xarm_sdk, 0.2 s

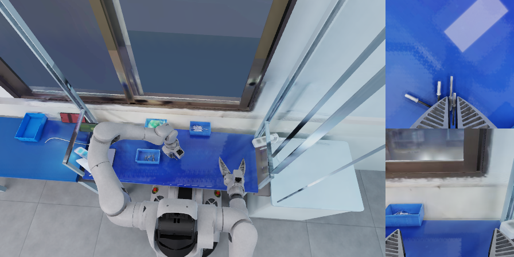R 349 -255 196, 92 1 -39, 0 -100 -2, 119. L 426 88 16, 0 -1 -100, -73 68 0, 8. Camera -99 -42 1415, 46 1 -89, 5 -100 1
right.set_servo_cartesian([349.1, -255.5, 196.3, -177.3, -67.0, -2.3])
right.set_gripper_position(844)
left.set_servo_cartesian([425.5, 88.0, 16.1, -179.7, -0.2, -132.8])
left.set_gripper_position(59)

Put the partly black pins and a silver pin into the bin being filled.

left.set_servo_cartesian([424.8, 96.3, 48.0, -179.8, -0.2, -132.4])
left.set_gripper_position(0)
